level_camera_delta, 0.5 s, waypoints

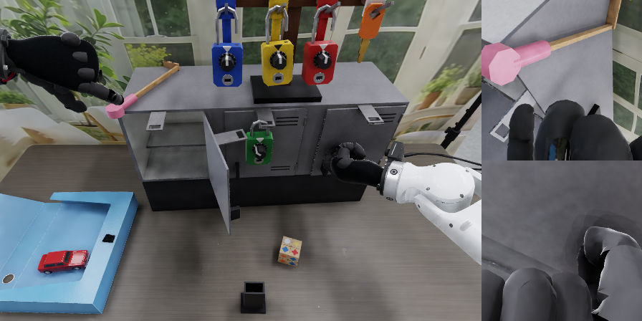R 240 459 520, 7 21 98, 100 0 -7, 0, tips -17 -151 191, -13 -144 183, -16 -120 109, -5 -119 103, 9 -115 89. L -270 279 462, -10 89 44, 94 -6 34, 42, tips -42 147 179, -25 190 179, -9 140 101, 4 137 77, 16 137 66. Camera 697, 0 69 73, 100 0 0

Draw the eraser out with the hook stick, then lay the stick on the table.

R499501504500499500500t500500500i500500500r500500500l500500500 L500500508500502507502t500500500i500500500l500500500
